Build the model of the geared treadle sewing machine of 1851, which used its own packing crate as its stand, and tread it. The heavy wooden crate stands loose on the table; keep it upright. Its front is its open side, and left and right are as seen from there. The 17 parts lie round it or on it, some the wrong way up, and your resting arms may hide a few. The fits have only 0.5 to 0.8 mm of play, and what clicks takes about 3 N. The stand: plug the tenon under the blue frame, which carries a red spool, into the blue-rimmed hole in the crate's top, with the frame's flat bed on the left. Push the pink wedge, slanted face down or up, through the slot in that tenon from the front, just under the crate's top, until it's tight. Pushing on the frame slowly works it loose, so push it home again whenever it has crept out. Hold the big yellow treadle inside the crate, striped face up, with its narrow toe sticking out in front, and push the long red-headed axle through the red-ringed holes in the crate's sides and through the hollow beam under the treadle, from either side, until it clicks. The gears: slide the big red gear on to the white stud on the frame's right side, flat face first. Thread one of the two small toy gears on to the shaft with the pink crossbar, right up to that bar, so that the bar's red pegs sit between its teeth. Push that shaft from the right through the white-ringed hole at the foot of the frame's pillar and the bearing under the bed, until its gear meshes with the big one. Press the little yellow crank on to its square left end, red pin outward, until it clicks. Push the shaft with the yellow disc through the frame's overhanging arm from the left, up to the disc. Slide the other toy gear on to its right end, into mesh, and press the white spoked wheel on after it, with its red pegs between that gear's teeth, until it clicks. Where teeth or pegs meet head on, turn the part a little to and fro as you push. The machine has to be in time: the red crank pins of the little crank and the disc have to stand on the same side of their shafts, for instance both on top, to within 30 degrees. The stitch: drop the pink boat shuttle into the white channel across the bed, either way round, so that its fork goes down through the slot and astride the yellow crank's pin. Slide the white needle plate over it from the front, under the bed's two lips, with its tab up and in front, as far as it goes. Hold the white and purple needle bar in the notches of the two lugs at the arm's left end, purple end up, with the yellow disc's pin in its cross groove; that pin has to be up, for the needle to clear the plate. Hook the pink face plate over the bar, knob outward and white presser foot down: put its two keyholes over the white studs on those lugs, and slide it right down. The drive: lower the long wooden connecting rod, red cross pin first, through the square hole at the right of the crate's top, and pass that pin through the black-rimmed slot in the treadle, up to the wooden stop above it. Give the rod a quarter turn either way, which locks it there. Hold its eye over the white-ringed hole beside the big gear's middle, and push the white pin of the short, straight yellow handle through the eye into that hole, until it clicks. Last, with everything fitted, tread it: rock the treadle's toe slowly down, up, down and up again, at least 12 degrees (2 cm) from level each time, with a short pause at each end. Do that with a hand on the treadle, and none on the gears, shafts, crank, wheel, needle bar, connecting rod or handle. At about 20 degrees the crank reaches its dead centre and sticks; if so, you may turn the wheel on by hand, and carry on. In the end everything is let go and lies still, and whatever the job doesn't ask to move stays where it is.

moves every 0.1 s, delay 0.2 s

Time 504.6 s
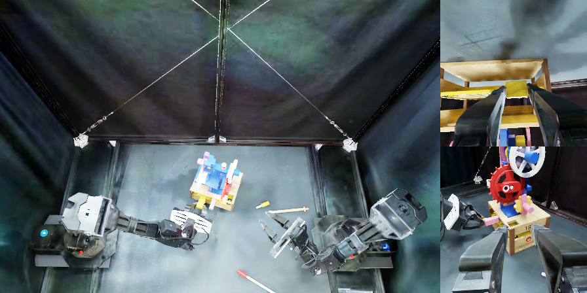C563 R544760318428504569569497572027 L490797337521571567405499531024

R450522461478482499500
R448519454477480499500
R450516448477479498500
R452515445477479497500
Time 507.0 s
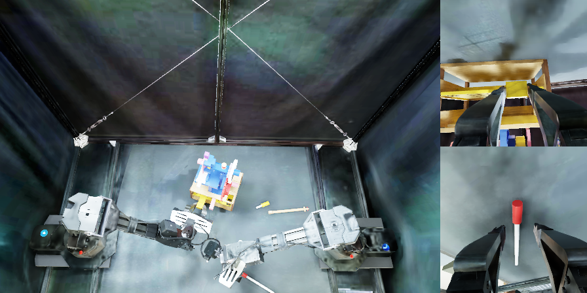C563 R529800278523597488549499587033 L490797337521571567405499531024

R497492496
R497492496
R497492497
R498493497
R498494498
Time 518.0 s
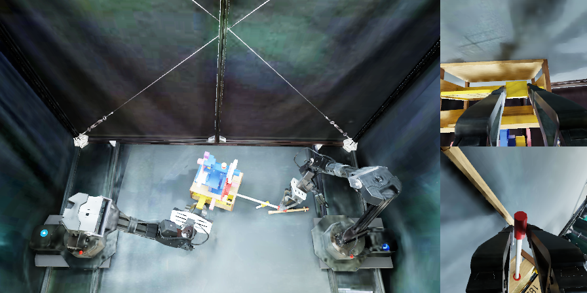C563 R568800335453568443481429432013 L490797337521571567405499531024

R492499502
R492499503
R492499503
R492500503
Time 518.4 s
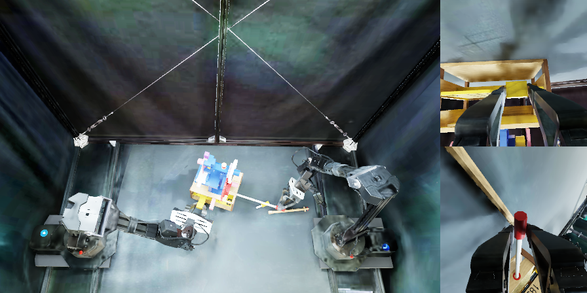C563 R566800335453568443480429432013 L490797337521571567405500531024

R491500503
R491500503
R492499504
R492499503
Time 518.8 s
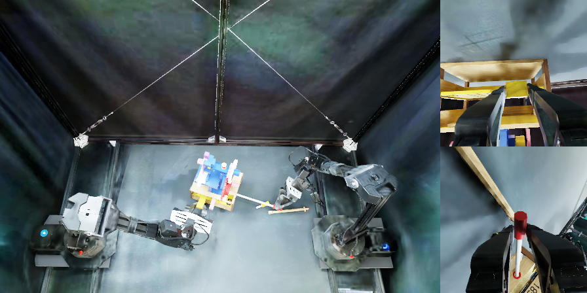C563 R564800336453568443481429432013 L490797337521571567405500531024

R491499504
R491499504
R490499504
R490499503
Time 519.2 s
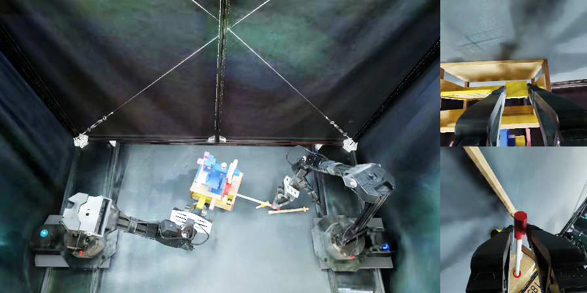C563 R562800337454568443481429432013 L490797337521571567405500531024

R489499504
R500500500500500500490
R500500500
hold
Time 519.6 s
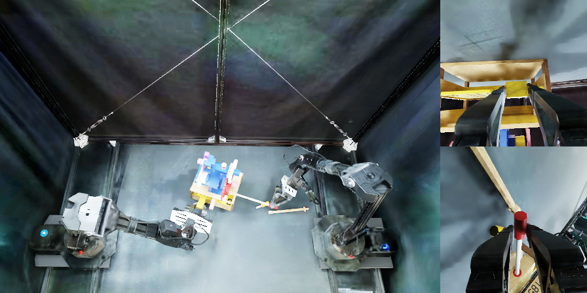C563 R560801337454568443481429432013 L490797337521571567405500531024

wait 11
R497499500
R494498500499500500490
R493498501
R491498502
R489498503
R490498503
R489499503
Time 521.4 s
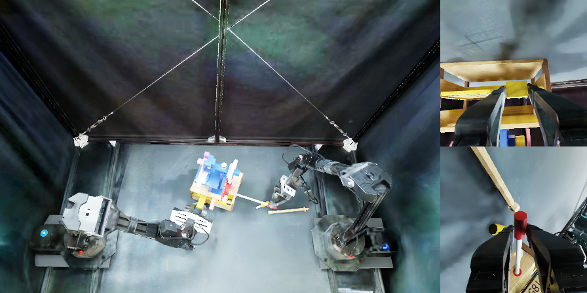C563 R559800338454568443480429432013 L490797337521571567405500531024

R489499503
R490499503499499500490
R490499503
R490499503
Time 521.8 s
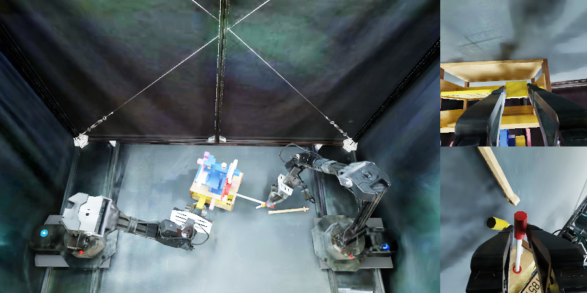C563 R556800338454568442480429432013 L490797337521571567405499531024

R491499503
R491499502
R490499503
R491499503
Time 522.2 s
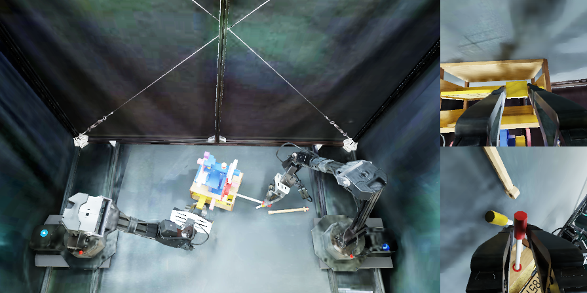C563 R553800339454567442480429433013 L490797337521571567405499531024

R491499503
R490499503
R490499503
R490499503
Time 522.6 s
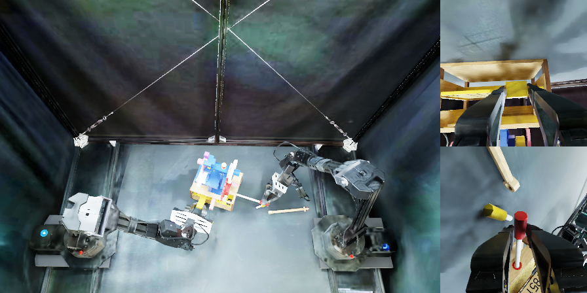C563 R551800340454567442480429433013 L490797337521571567405499531024

R490500503
R491499503
R490499503
R490499503
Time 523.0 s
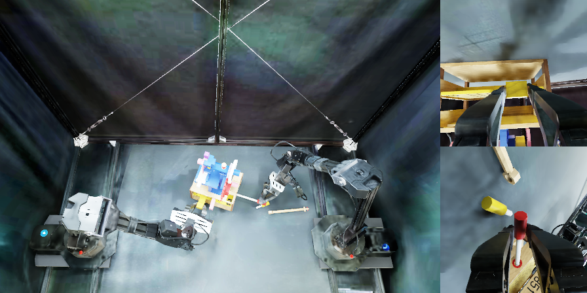C563 R548800341454567442481429433013 L490797337521571567405499531024

R490499503
R490499503500500499490
R489499504
R490499503
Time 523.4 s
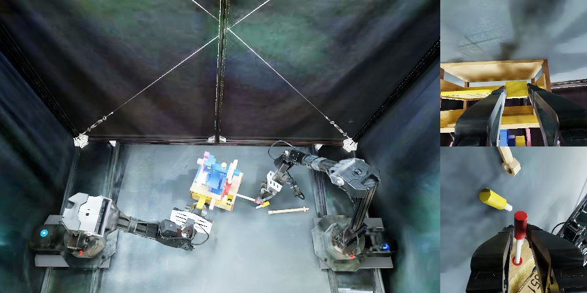C563 R546800342455567442481429433013 L490797337521571567405499531024

R490499503
R489499503
R489499503
R490499504
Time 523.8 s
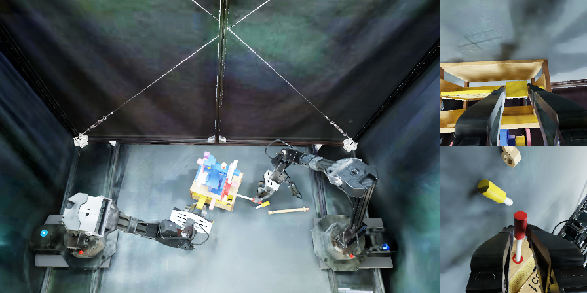C563 R544800342455568442480429433013 L490797337521571567405499531024

R489499503
R490499504
R490499504
R489499504
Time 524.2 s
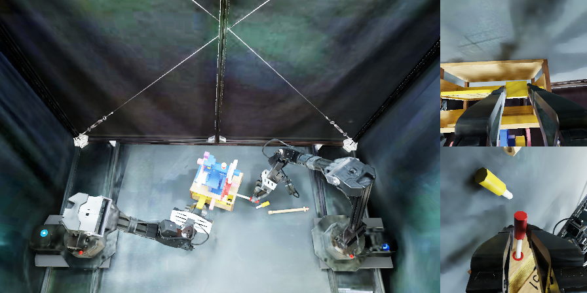C563 R541800343455568442480429433013 L490797337521571567405499531024

R490499503
R490499503
R490499504
R490499503
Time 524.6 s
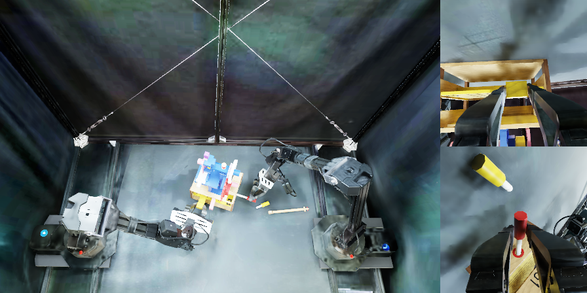C563 R539800344455568442480429433013 L490797337521571567405499531024

R490499503
R490499504
R490498503
R490499504
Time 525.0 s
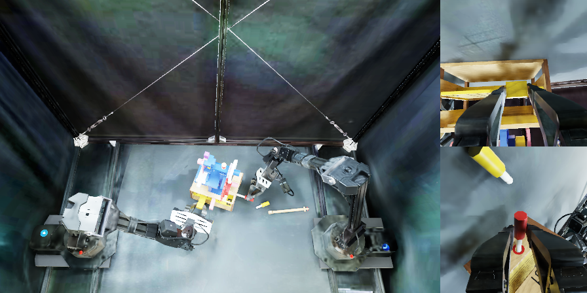C563 R536800345455568442480429433013 L490797337521571567405499531024

R490498503
R490498503
R491499503
R491499503
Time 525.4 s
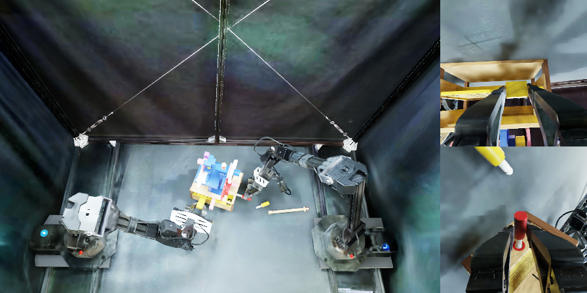C563 R534800346455568442480429433013 L490797337521571567405499531024

R492499503
R493498502
R493498502
R493498502
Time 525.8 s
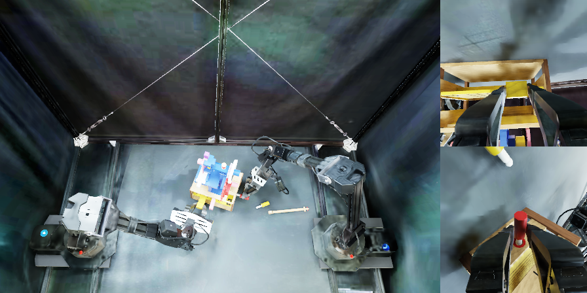C563 R532800346455568442480429433013 L490797337521571567405499531024

R493498503
R494498503
R494498502
R493498502
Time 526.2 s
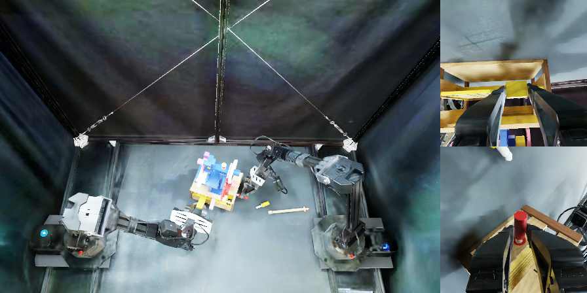C563 R530800347455568442480429433013 L490797337521571567405499531024

R492499503
R492500505502501500490
R492499504
R500500500500500500490
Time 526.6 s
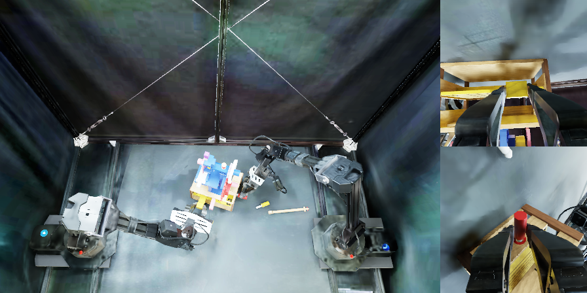C563 R530800347455567441480428433013 L490797337521571567405499531024

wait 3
R499500501501500499490
R499500502502499498490
R498500502
R497499502
R496499502
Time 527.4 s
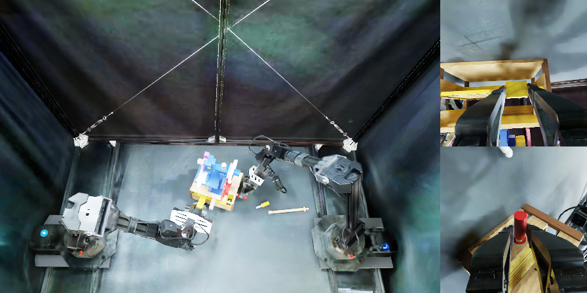C563 R530800347456568441480429433013 L490797337521571567405499531024

R495499503
R493499503
R492498504500500501490
R492499504
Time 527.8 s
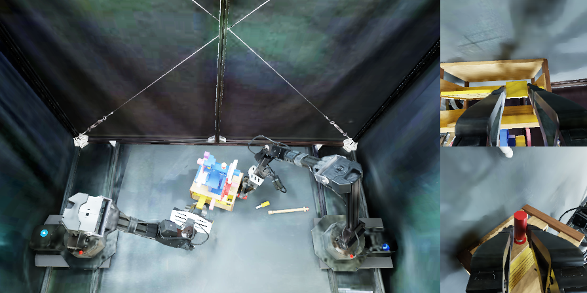C563 R530800347457569441480429432013 L490797337521571567405499531024

R493499503
R495499503
R496499502
R496499502
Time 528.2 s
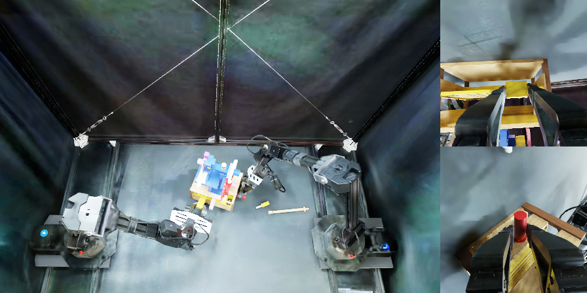C563 R529800347457568441480429433013 L490797337521571567405499531024

R496499502
R498499501
R498499501
R498499501
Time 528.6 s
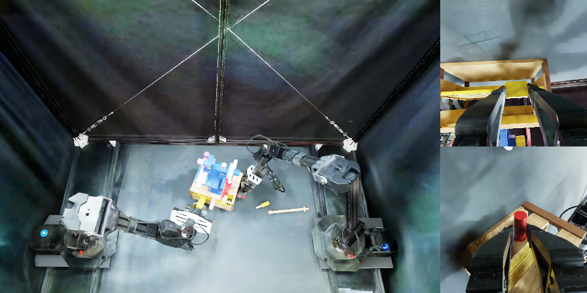C563 R528800347457568441480429433013 L490797337521571567405499531024

R498499501
R498499501
R503502501500501499514
R508505501499501498514
R514496505500501499511
R519487508
R519482510
R516480509501499501500
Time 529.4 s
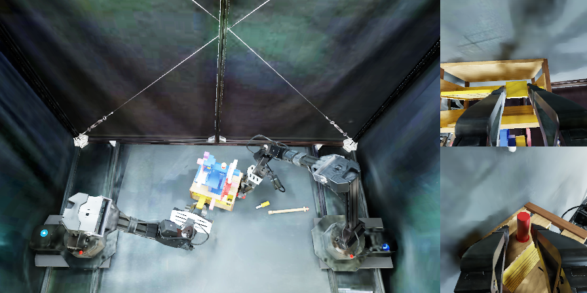C563 R529801348457569441479429433025 L490797337521571567405499531024

R510485505
R506489503
R503492502
R503492502
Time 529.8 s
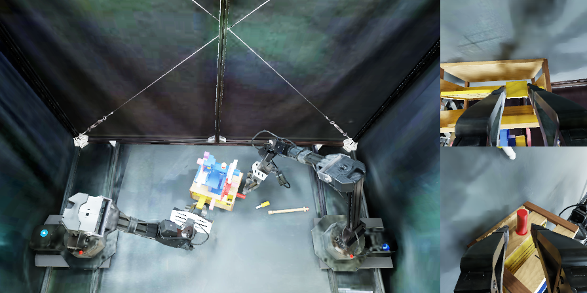C563 R533797350457568441479429433025 L490797337521571567405499531024

R503493502
R502494502
R502497501
R501499501
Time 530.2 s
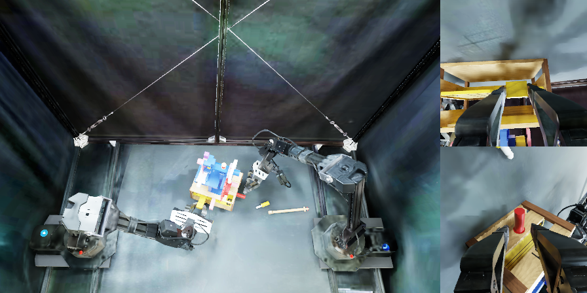C563 R534796351457569441480429432025 L490797337521571567405499531024

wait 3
L499503500
L499505501500500501490
L498508501
L498509500
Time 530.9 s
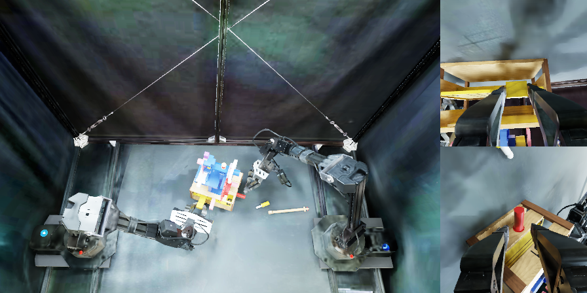C563 R534795351457569441480429432025 L490797337521571567405499531024

L499507499
L499505500499500500490
L499504500
L499504500
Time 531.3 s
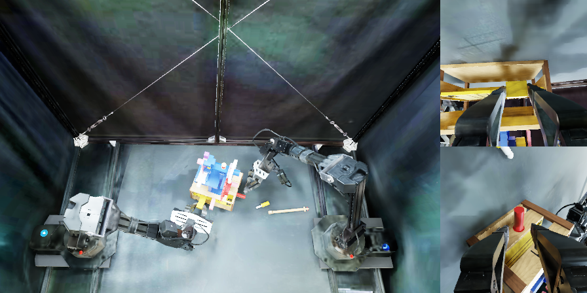C563 R534795351457569441480429432025 L490797337521571567405499531024

L499504500
L499504500
L499504500
L499503500
L499503500
L499502500
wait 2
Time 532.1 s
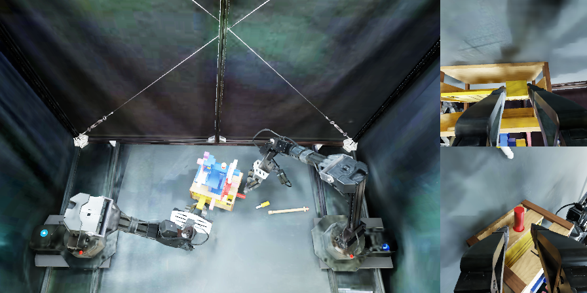C563 R534795351457569441480429432025 L490798337522571567405500531024

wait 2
R516494485503493493500
R532488470506486485500
R542489458514479478500
R545495452521474474500
R545499459527473475500
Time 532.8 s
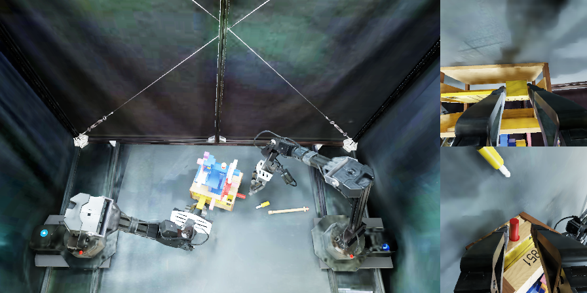C563 R541793347470576443479436426025 L490798337522571567405500531024

R544500469530473478500
R541503483532475483500
R537506492534476486500
R532518500526482490500
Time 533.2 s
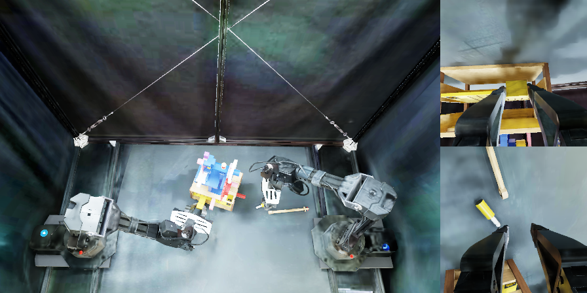C563 R555791334508595468492469405025 L490798337522571567405500531024

R527528504518486494500
R519524506509493496500
R511513503504497497500
R506506500501498497500
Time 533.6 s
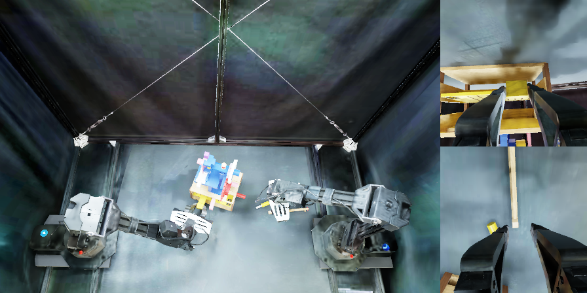C563 R564796333519598500510498401025 L490798337522571567405500531024

R505505499501498497500
R505505498
R504504498
R504504499
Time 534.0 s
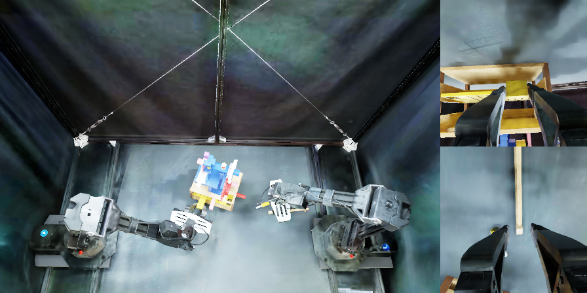C563 R566797334520598503512500401025 L490798337522571567405500531024

R503503500
R502503499
R501502499
hold
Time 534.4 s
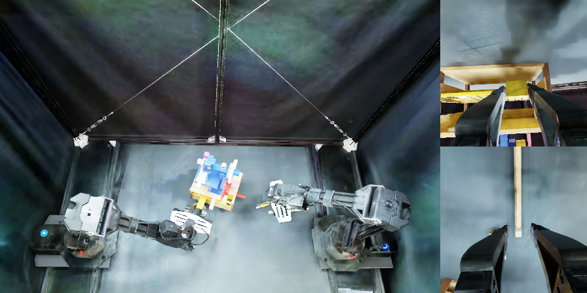C563 R566798334521598503513501401025 L490798337522571567405500531024

hold
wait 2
R503509501500501500500
R506515502
R507517503500502500500
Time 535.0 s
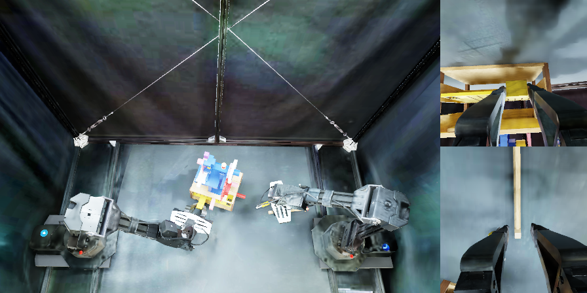C563 R567798334522598503513500401025 L490798337522571567405500531024

R506515503
R505513504
R505510503
R504507503500502500500
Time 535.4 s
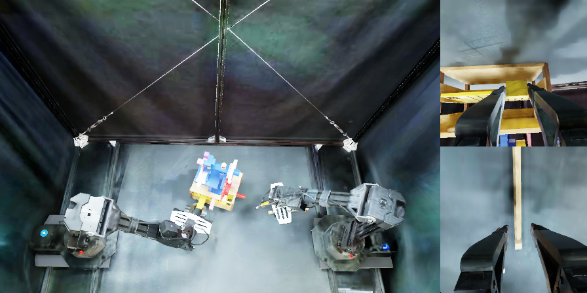C563 R568804334522598503512500401025 L490798337522571567405500531024

R503507501
R502507501500501501500
R500508501500500502500
R501508500
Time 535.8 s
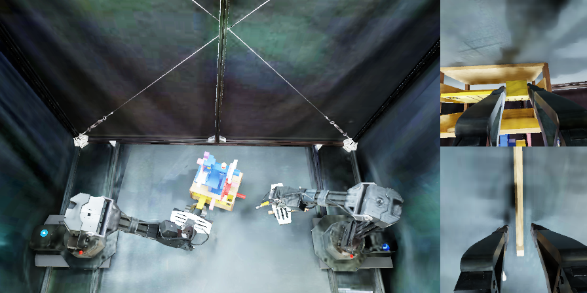C563 R569806334522598503511500401025 L490798337522571567405500531024

R501505500
R501502501
R502501501
hold
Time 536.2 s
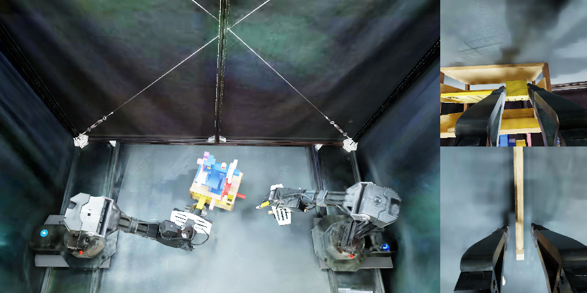C563 R569808334520598503512500401025 L490798337522571567405500531024

hold
hold
hold
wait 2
R499500499500499500474
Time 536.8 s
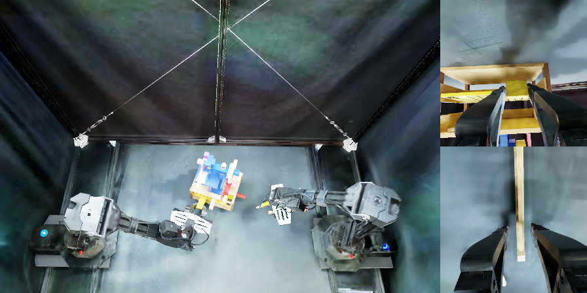C563 R569809334520598503511500401025 L490798337521571567405500531024

R499499499500499500474
R499499500500499500487
R499499500500499500493
R501500499500500500493
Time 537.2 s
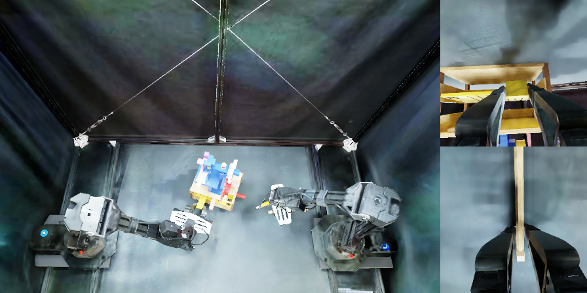C563 R569809334520598503511500401008 L490798337521571567405500531024

R500500499500500500493
hold
R497483501501499502493
R495466501501499503493
R482448498503498512493
R469438494505497521493
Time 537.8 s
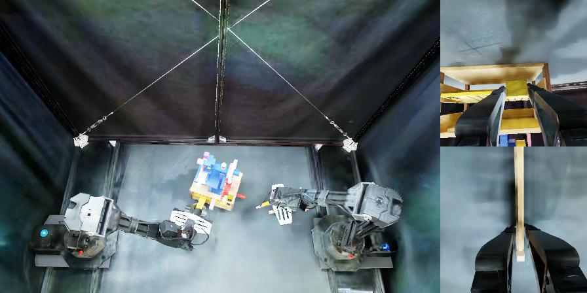C563 R570806334521598503512500401008 L490798337521571567405500531024

R457443490507497532493
R450453489508499540493
R446458490508500545493
R447459491507501546493
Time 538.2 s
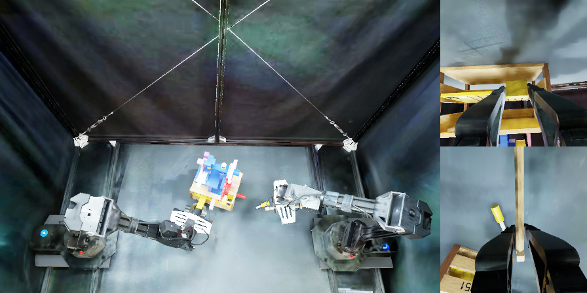C563 R560788332493599508513509401008 L490798337521571567405500531024

R448452492507502547493
R449447494506503547493
R451440495506503547493
R454436496506504546493
